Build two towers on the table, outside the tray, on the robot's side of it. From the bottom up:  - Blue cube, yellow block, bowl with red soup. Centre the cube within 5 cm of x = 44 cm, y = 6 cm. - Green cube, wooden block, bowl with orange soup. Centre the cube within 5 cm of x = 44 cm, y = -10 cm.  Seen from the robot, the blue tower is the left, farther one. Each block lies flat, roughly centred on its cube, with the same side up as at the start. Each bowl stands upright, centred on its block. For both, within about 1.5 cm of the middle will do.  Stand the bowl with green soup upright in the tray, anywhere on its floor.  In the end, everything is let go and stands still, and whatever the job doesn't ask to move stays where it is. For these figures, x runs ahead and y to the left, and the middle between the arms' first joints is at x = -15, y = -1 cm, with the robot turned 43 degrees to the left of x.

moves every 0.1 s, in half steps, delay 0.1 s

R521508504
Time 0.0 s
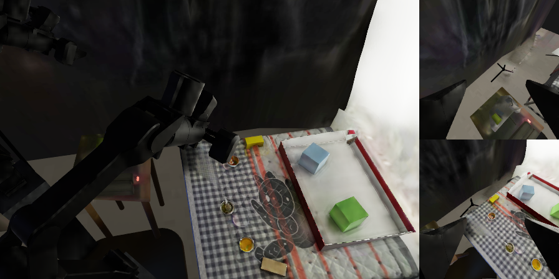C551 R501625353544567560581501441086 L401621431546563563581499442087

R540518510
R569530516500502500500
R590540520498504501500
R607546522497508502500
R611546524497508502500
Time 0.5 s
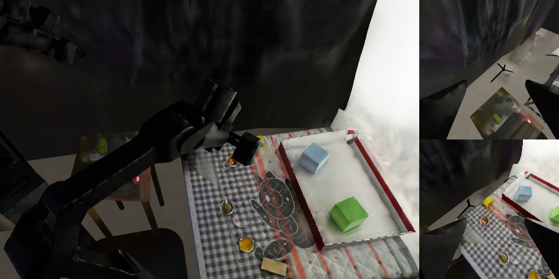C551 R516632356544568559579501439086 L401621431546563563581499442086

R612546523498508501500
R612546523498508501500
R614548525497510502500
R612548526497510502500
R611546524497510502494
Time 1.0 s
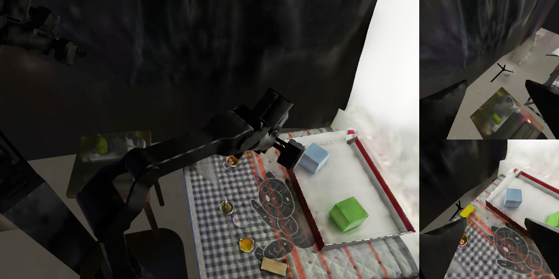C551 R544645362547570554574502433086 L401621431546563563581499442086

R612546523497510502494
R611548524498510501500
R606554525498508501500
R591558524498506501500
R575556524498504501500
